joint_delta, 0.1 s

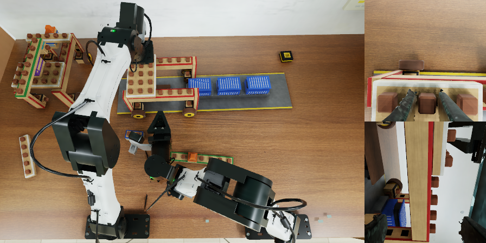R joints 66 126 55 70 65 -88, 321 113 131, 100 3 -1, 1 -1 100, 65. L joints -9 124 117 -53 -6 -9, 535 183 173, 50 2 -86, 4 -100 0, 21. Camera 60 36 785, 36 1 -93, 0 -100 -1

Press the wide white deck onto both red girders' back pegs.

R500500500500500500501 L501521482497503500499
